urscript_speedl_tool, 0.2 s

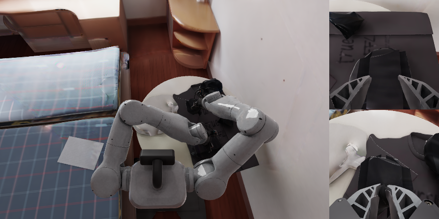R 204 1043 571, -22 87 45, 90 1 44, 13. L 256 1034 322, 49 86 13, 27 0 -96, 43. Camera 1200, -1 89 46, 100 1 0

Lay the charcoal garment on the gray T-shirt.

speedl(in_tool([-0.009, -0.002, 0.022, 0.00, 0.00, 0.00]), a=5) # right
rq_move(255) # right
speedl(in_tool([0.000, 0.000, 0.000, 0.00, 0.00, 0.00]), a=5) # left
rq_move(115) # left
